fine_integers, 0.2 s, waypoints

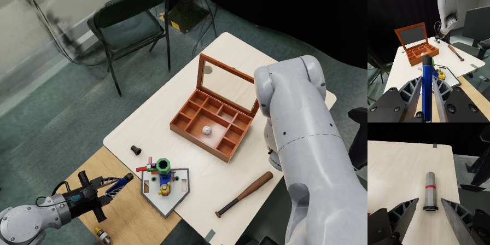R 264 -560 36, 32 -61 -72, -89 -46 0, 46. L 348 48 171, 11 -89 -44, -98 -3 -19, 20. Camera 91 -19 902, 41 -23 -88, -48 -88 0
26435,-56029,3623,22252,-13574,8919,4625,34754,4817,17148,15200,-16508,11405,1986

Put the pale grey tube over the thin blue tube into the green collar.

26477,-56540,2835,22251,-13563,8896,4562,34757,4806,17165,15212,-16512,11416,0
